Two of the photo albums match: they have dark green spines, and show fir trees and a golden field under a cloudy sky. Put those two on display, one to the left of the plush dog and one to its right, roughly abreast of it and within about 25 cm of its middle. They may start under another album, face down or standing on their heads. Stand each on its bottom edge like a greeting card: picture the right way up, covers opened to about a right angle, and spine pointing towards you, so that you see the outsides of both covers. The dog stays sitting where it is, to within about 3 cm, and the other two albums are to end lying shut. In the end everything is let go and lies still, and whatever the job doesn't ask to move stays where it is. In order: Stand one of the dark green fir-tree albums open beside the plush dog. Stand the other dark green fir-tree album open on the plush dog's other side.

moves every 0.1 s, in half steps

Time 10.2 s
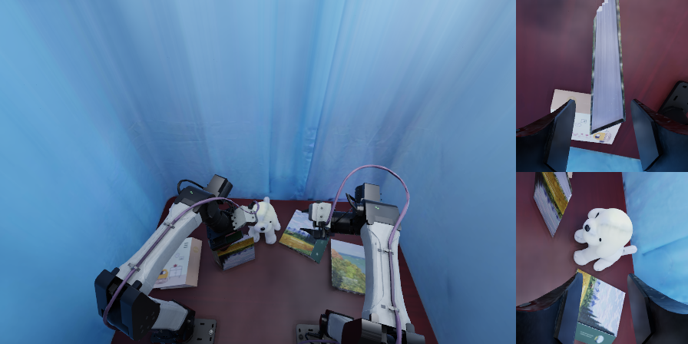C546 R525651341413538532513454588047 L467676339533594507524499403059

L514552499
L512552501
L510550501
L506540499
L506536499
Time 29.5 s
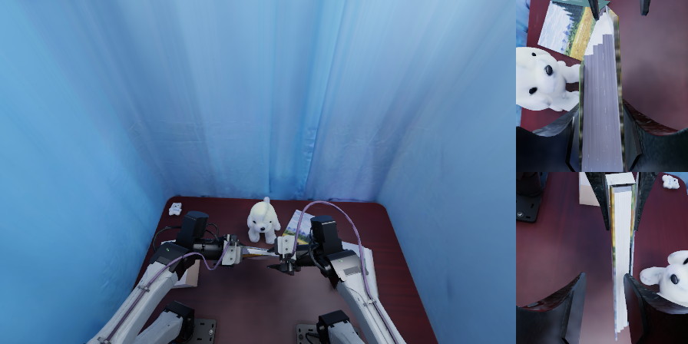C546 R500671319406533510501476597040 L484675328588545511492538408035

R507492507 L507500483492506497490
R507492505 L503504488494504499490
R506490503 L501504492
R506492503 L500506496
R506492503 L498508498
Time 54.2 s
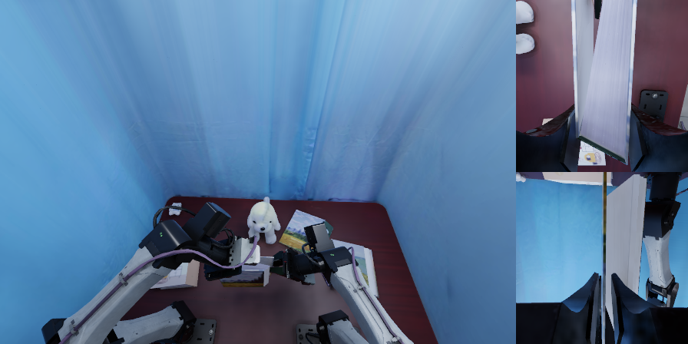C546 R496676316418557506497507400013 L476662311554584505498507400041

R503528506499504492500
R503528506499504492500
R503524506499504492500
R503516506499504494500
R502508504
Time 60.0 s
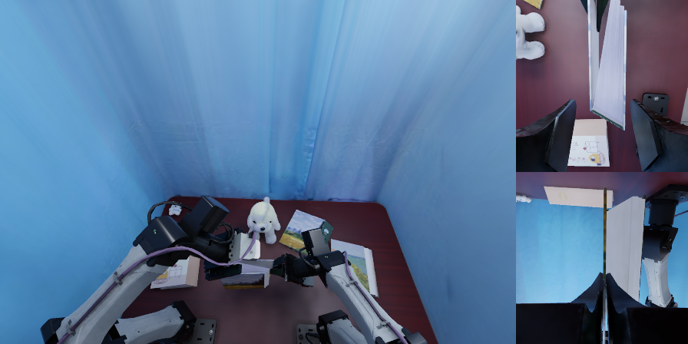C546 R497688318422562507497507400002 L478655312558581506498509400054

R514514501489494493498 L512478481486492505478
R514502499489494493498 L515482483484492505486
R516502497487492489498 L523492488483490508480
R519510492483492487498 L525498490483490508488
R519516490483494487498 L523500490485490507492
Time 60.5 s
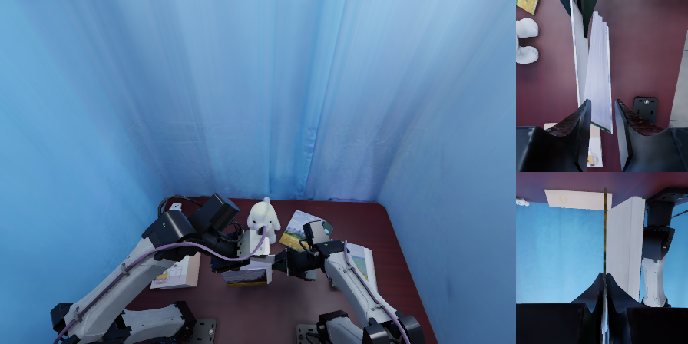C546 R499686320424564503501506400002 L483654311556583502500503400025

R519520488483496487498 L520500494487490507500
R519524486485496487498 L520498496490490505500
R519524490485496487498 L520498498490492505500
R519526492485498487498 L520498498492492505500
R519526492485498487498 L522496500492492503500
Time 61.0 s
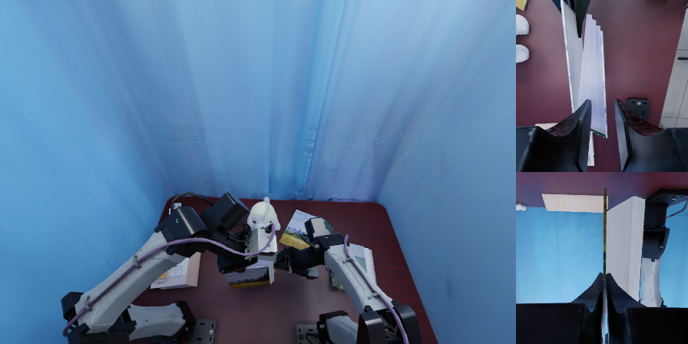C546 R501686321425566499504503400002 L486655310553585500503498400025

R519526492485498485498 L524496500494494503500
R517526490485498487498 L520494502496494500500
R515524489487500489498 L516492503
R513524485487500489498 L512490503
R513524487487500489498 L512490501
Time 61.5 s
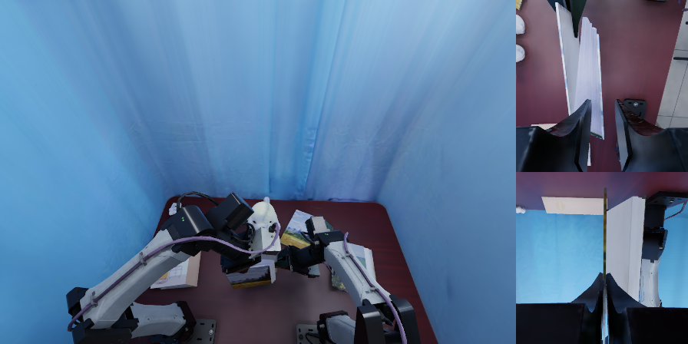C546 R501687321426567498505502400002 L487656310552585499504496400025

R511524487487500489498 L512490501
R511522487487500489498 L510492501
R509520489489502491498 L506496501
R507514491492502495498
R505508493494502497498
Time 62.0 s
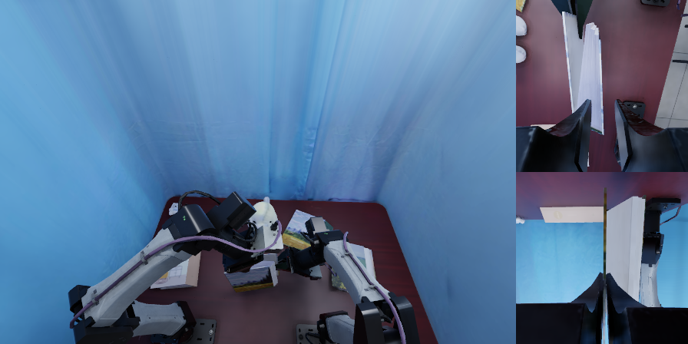C546 R503689320429570495505498400002 L488655310553585499506496400025

R502506496
R500504496
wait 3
L492506501
L484514499
L470524499502498502500
L457536496
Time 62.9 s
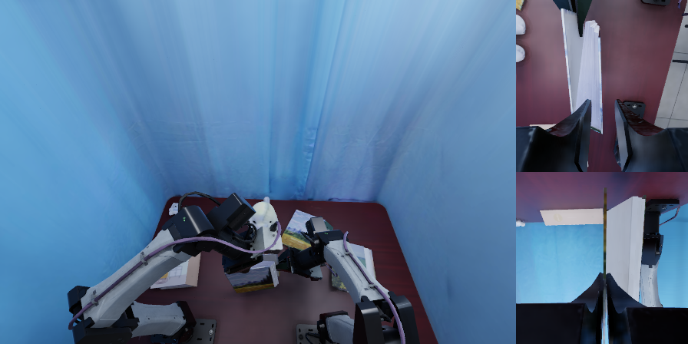C546 R503690320429570495504497400002 L487656310552585500507495400025

L455538496
L462538499504500500500
L480536498
L490534499
L502524496
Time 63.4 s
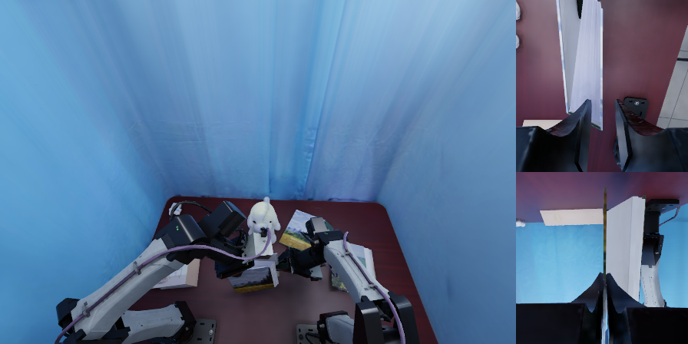C546 R503690320429570495504496400002 L482662310552586501509496400025

L505516493
L511510485502508500500
L514508479502514500500
L514510473502524502500
L514510473504534502500
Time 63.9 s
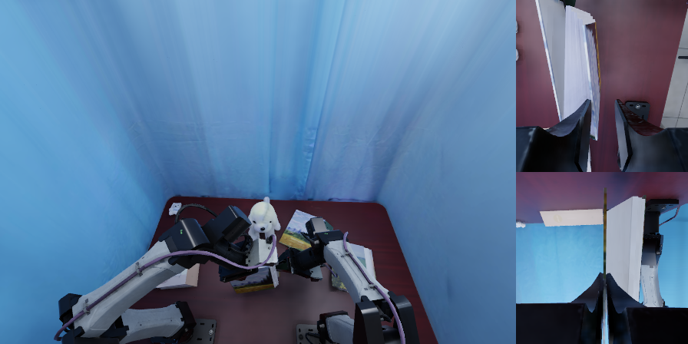C546 R503690320429570494504496400002 L486662307553585499500499400025

L513512471506544501500
L513512465506552501500
L508510459504558502500
L504508453502560500500
L498508460498546500500
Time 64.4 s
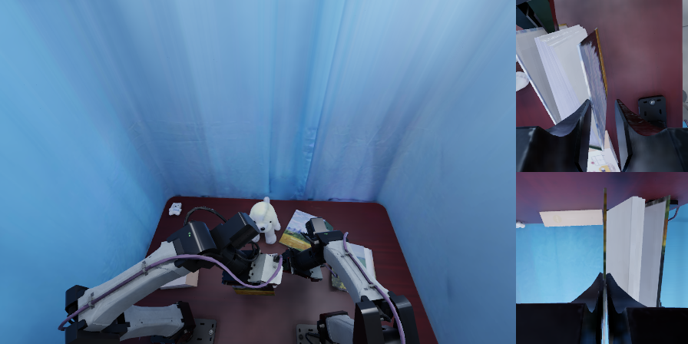C546 R503690320429570494504496400002 L489663304551586492474506404025

L490506457496544500500
L484506457494542503500
L480508456492542505500
L483508463490534505500
L487506471490526505500
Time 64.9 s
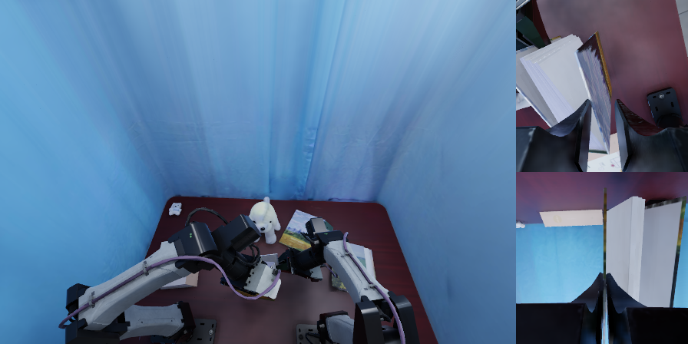C546 R503690320429570494504496400002 L489664302549586486457510410025

L490506479488516503500
L493506485488508503500
L491504485488504503500
L490504483488504503500
L488504483488504503500
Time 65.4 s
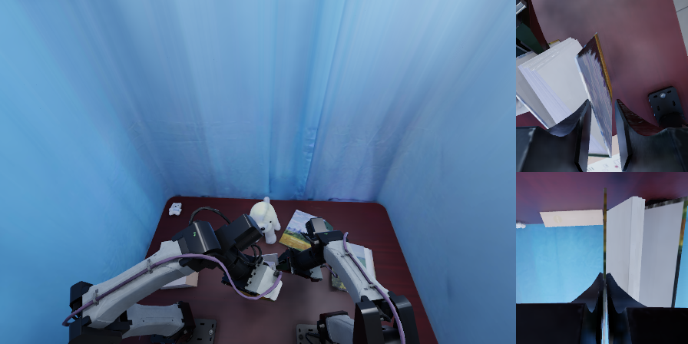C546 R503690320429570494504495400002 L490664301548586484454509412025

L486504481488504503500
L486504481488504503500
L486504481488504503500
L489502485490504503500
L489502487492504503500
L489502491496504504500
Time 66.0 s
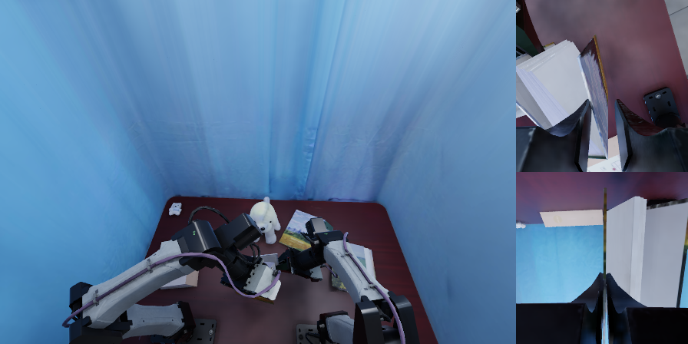C546 R503690320429570494504495400002 L489664300548585480453506412025

L491502493
L494502497
hold
hold
hold
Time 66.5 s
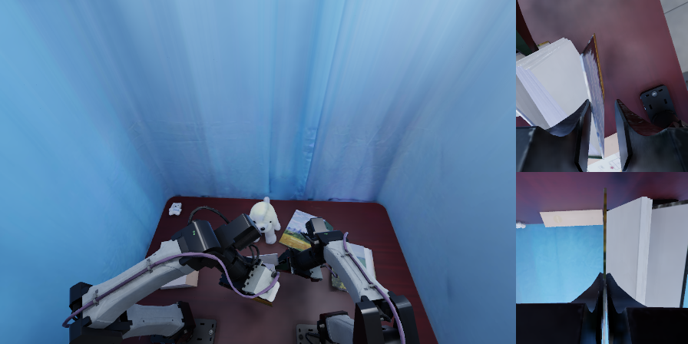C546 R503690320429570494504495400002 L488664299547586479452504412025

hold
hold
L500500504
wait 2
L500500504
L500508504
L501514506502496502500
L503526508504494502500
L501540510504492504500
L501546510504492504500
L507538509506492499500
R500500498500496500498 L510524505508496497494
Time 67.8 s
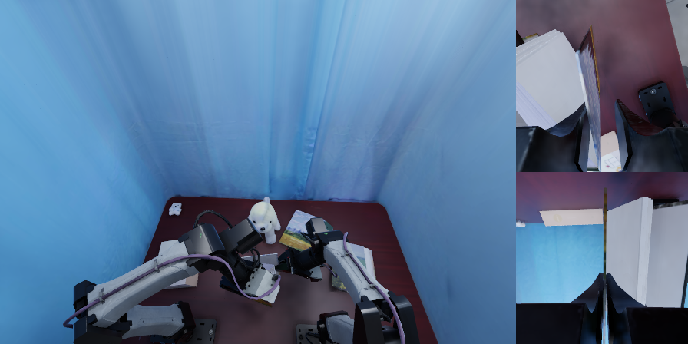C546 R503690320429570494504496400002 L487671300542588479454501411024

R498500496 L510514499508498495494
R491502491498488502498 L504508480506506497486
R485504485494482505498 L496508460504514500490
R478506478492474505498 L491506441502520502490
R473508470490468505498 L484508429498524504500
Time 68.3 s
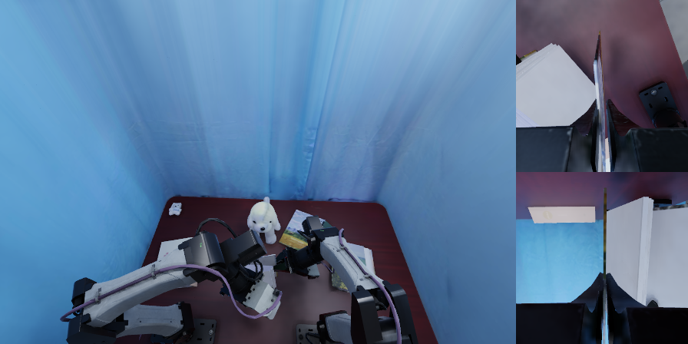C546 R500690319428568488514497401002 L488671293540589478444504417005

R471506462491466507498 L477508424497524506493
R470508458489466507498 L473510422497526508500
R470506454489466507498 L473508422499526508500
R468506455491464507498 L475508422499526508500
R466506455492464505498 L475508424499526508500
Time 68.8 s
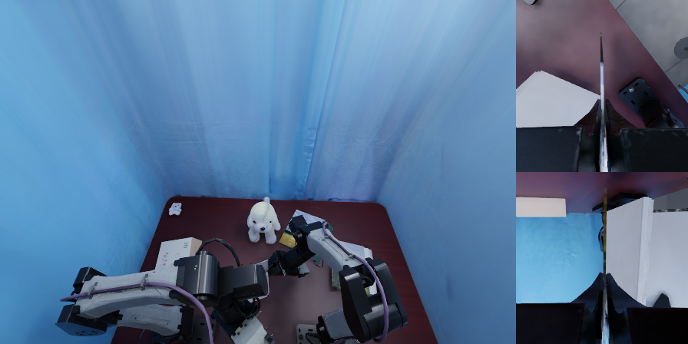C546 R493692313429564470536496407002 L483671277529591469427500432002

R468506455492466505498 L476508430497522508498
R479504462492474503498 L483508449497514506498
R483502465492478501498 L486508459498510504498
R485500467494480501498 L489506463498510504498
R485500467494480501498 L491506463498510504498
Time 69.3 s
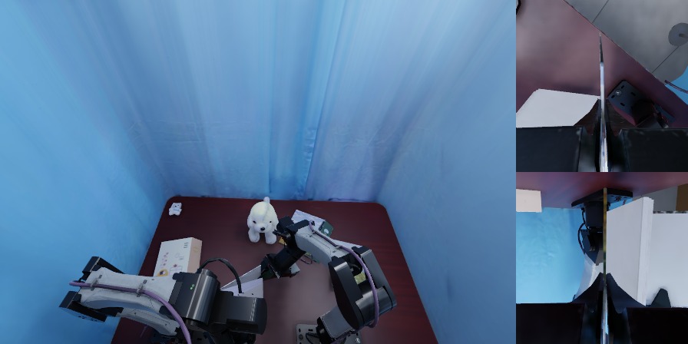C546 R488692309432561460549497413002 L479671267521592466418497443002

R487502467492482501498 L493506466496508504498
R492502473492486501498 L498504474
R494500472494488501498 L498504478496502502498
R494500472494488501498 L498504478498502504498
R492500473494486501498 L498504476498504504498
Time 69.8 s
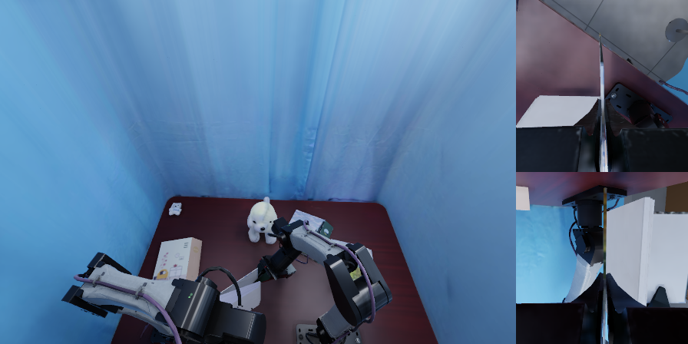C546 R486692306434560455555498416002 L478671263517592464415496448002

R490500473494486501498 L498504476498504504498
R492500475494488499498 L498504480
R496500478492490499498 L501504486
R500500480492492499498 L501504492
R502500482492494497498 L503504494
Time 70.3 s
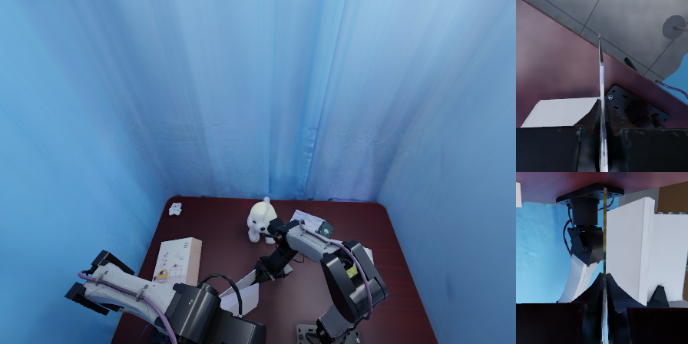C546 R484692305435560453558499419002 L477671261515592464413495450003

R502500482492496497498 L503504494
R502500482492496497498 L503502494
R502500482492496497498 L504504496
R505500484494496497498 L504504496
R505500486494498497498 L504504498
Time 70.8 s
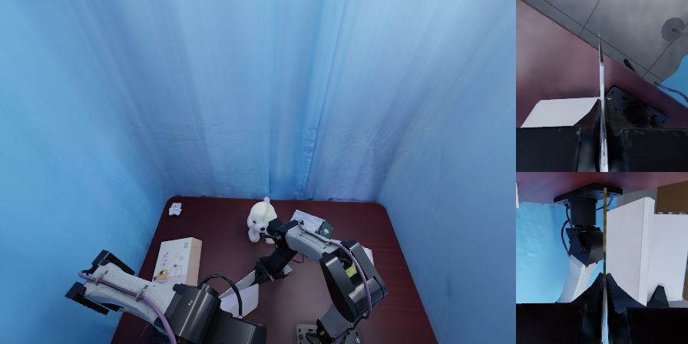C546 R484693305436559452559499419002 L477671260516592463414494449003

R505498488494498497498 L502504500
R505498490494498499498 L500504502
R505498490 L498504502
R503498492 L498504502
R501498494 L496504504
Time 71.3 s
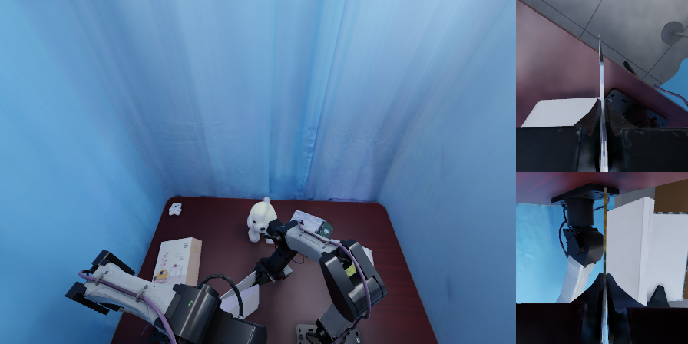C546 R484693304436559451560497420002 L478671259517591463415495448002

R501496494 L496506504
R501498494 L494506505
R501498494 L494504505
R502498496 L494506505
R502498496 L494506505
R502498496 L494506505
R500498496 L494506505
R500498496 L494506505
R500498496 L494504505
R500498496 L494504505
R500498496 L494504505
R500498496 L494502503
R500498496 L496502502
L496502504
L496502504
L496502504
L496502502
L496502502
L496502504
R500498498498500500514 L496502504
R500498498498500500507 L496502504
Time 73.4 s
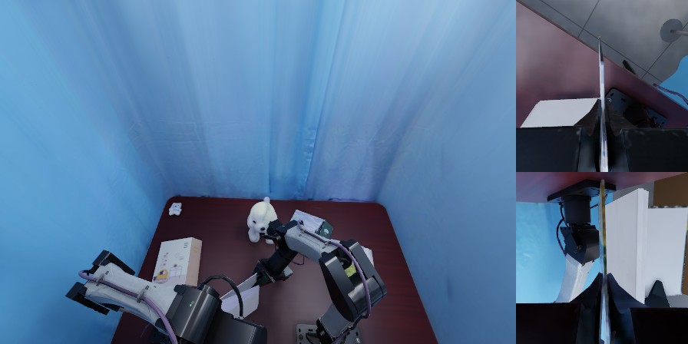C546 R484691301436556447560493420008 L477673260513592463414492450002

R498502504502500500516
R502522524516502495509 L513486493495500490498
R509518531518502494517 L515484493495500490498
R513516537520502494510 L517484492495500490498
R532498549520500494508 L517484492495500490498
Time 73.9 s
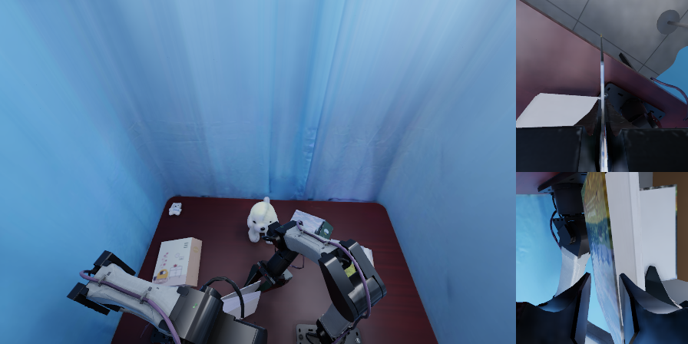C546 R485688300435553445560491421030 L475674260511593465414491450002

R548480562520500494500 L515484493495500490498
R541486557520498494500 L515486493495500490498
R551488550519494490500 L511488493495500492498
R560490547517492488500 L507492493495500494498
R567486556517494488500 L507494493496500496498
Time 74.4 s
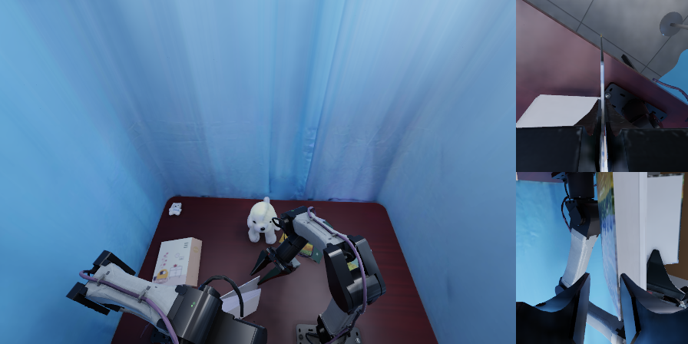C546 R491680310431552449557495418031 L476672260513593465414493450002

R578502559523494490500 L505496493
R583518557529494491500 L505496493
R581530551531494491500 L504498496
R583542553536494493500 L502498496
R583550555539492493500
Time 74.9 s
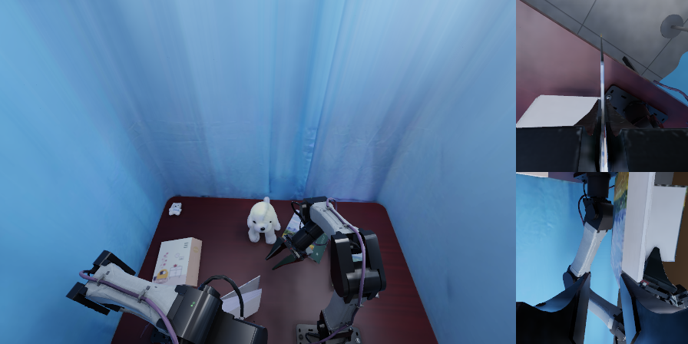C546 R503679320427554459552506415031 L477672260514592464414493450002

R588558561543494492500
R592558562549492492500 L501496512500494498498
R594558566551492491500 L504494524502490496498
R584556561549490488500 L504494528502490496498
R579554555547488486500 L502490548505484493498
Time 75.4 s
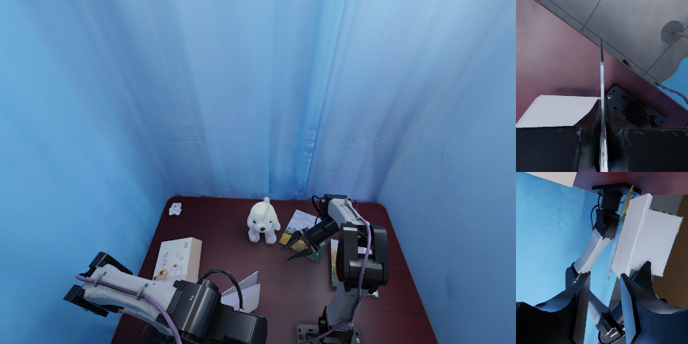C546 R516683329422556472548523415031 L478671263518592464417494445002

R575552550543486484500 L502486570509476491498
R568548544537488485500 L500486568509478491498
R568548542535488483500 L493488577514476495498
R568546538533490483500 L485490584518474496498
R563544535530490481500 L483494580518474500498
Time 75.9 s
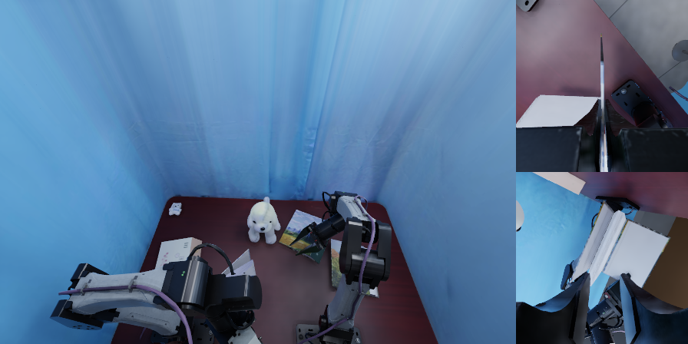C546 R523685334421557479547536420031 L481668276533590471430502429002

R567544536530490481500 L477494582522472502498
R569546536530488481500 L474494589524468504498
R563544533526490480500 L476496574521474506498
R565544532524490480500 L473496581523470508498
R567544532524490480500 L471496585525468510498
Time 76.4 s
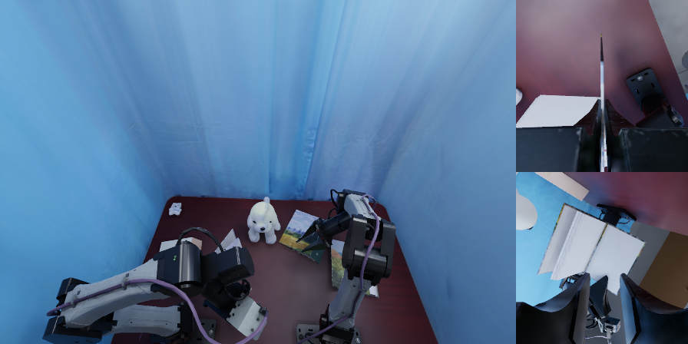C546 R529686339420558485548545425031 L479665290539591486447509416002

R561542529522490480500 L474498571521474510498
R565544526522490480500 L470496575523470512498
R567542528522490480500 L469494581523466514498
R561540527520492480500 L472496571519472514498
R563542527518492480505 L469496577520468518498
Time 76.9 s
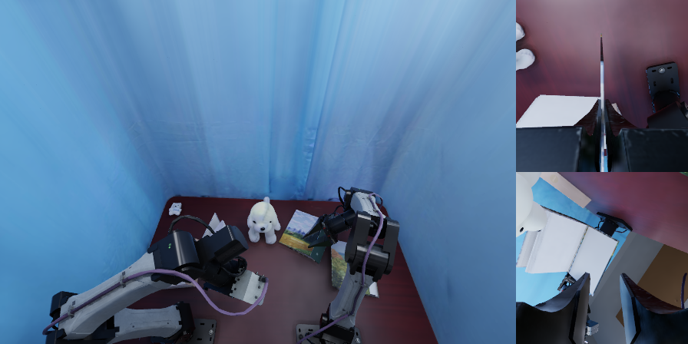C546 R535688343420559490548552429032 L477663303540592503467517407002

R564542524520492480505 L467494581520466520498
R560540525518492480500 L468496573518470519498
R564540524518494480500 L463492578518468521498
R567540528520494480500 L459488580516468521498
R565540526518494480500 L461486578514468519498
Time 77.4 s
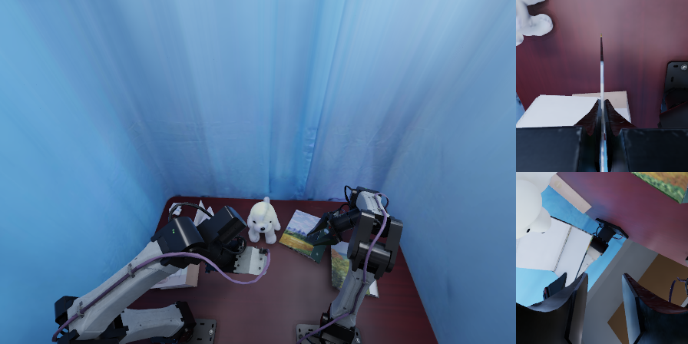C546 R540689346420560495547558434036 L474660316534592517487523403002

R567540528521496482500 L457486580512470521498
R569538530523498484500 L453486580510470521498
R569538532525498486500 L451486583508468521498
R571536536527500488500 L449488585506470520498
R572532538529502489500 L449490585501470516498
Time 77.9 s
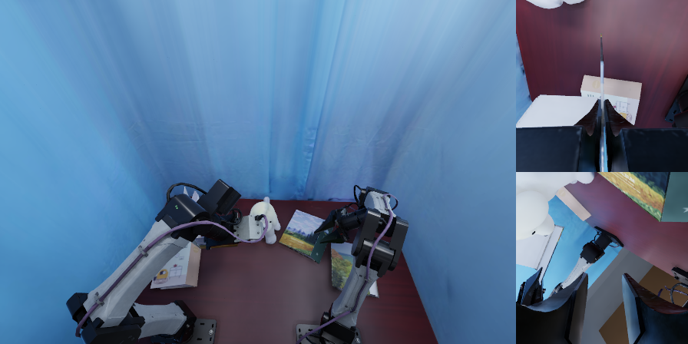C546 R548691350420559502546565439036 L468656332527592528509526404002

R572530542531504491500 L449492587499470514498
R561528535527502490500 L461498562497480514498
R561528535527502492500 L471506559493484511498
R563528537529502491500 L476512564490482505498
R570528542532504493500 L475514583488476501498
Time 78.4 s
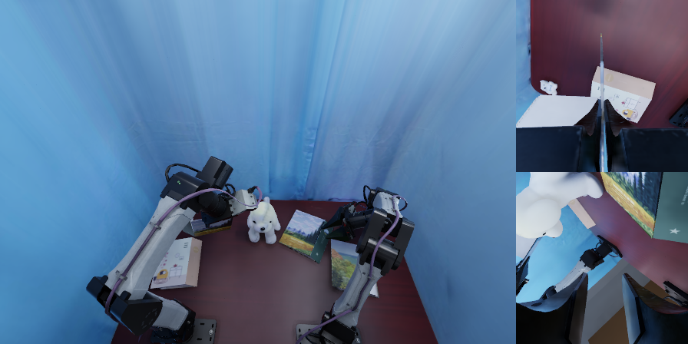C546 R555692355418556513541574447036 L463654348521593531526525407002

R561526533525504492500 L479518560490482503498
R557524531525504492500 L493526557490484499498
R557524529525502492500 L499532560489482493498
R563524535529504491500 L503534580489476489498
R557526527523502490500 L502534568491478491498
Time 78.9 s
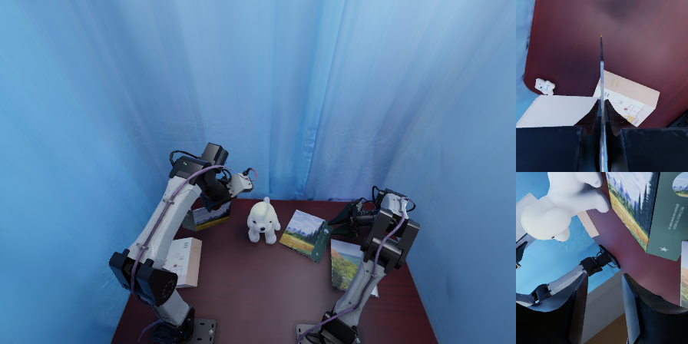C546 R562692360417550524537582456036 L461657361521594528539518410002

R552526525521502490500 L510540567491478491498
R553526527521500490500 L516544565491476489498
R557526529523502490500 L517550581491472485498
R552526523519502490500 L514546567491476489498
R552526520519502490500 L516552563491476489498
